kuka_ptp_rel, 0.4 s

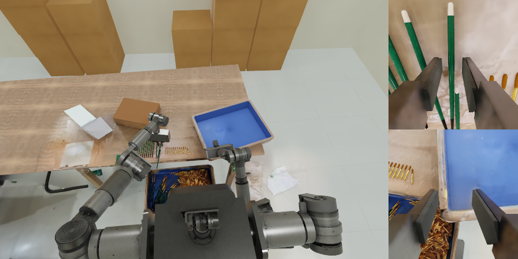R joints 120 -108 -98 -101 -11 95 -1, 509 -115 154, 61 14 -78, 17 -99 -5, 32. L joints -149 -107 130 -18 -26 76 -17, 652 217 12, 0 0 -100, -19 -98 0, 18. Camera -116 14 1256, 57 -2 -82, -8 -100 -3

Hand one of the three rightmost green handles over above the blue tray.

R: GRIP(30.4)
L: PTP_REL {A1 -1.07, A2 -0.36, A3 0.43, A4 2.15, A5 -0.96, A6 -0.97, A7 0.71}
L: GRIP(12.6)
